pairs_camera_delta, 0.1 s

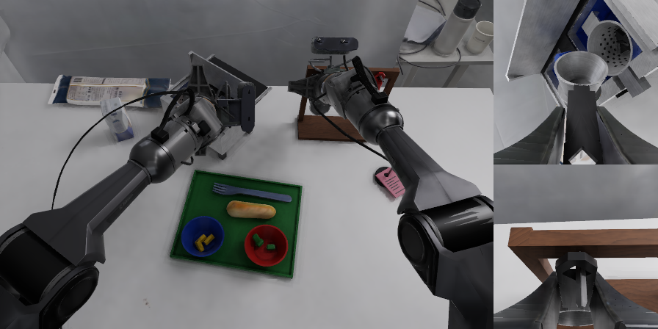R 162 -163 788, 1 -21 98, 100 6 1, 20. L -89 -112 724, -9 -25 96, -1 97 25, 20. Camera 722, 0 -54 -84

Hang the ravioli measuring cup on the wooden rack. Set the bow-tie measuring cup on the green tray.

R: position x=+3 y=-1 z=+9 rotation rx=-0.2 ry=+0.5 rz=-0.2 grip=-20 | L: position x=+37 y=+13 z=-52 rotation rx=-1.2 ry=+19.1 rz=-8.6 grip=-20
